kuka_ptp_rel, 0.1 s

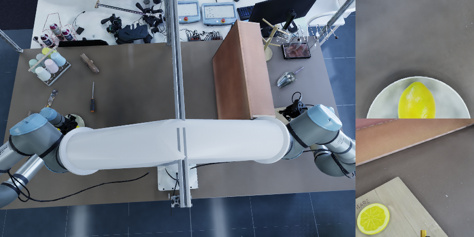R joints 68 -104 61 27 137 9, 330 -745 79, 33 53 -78, 85 -52 0, 7. L joints -54 -61 -108 -133 -125 74, 294 688 103, 0 0 -100, -86 51 0, 87. Camera -170 -5 1633, 31 -1 -95, -6 -100 0

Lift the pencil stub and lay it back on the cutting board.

R: PTP_REL {A1 0.04, A2 0.08, A3 -0.10, A4 0.21, A5 0.00, A6 0.10}
R: GRIP(0.2)
L: GRIP(86.1)
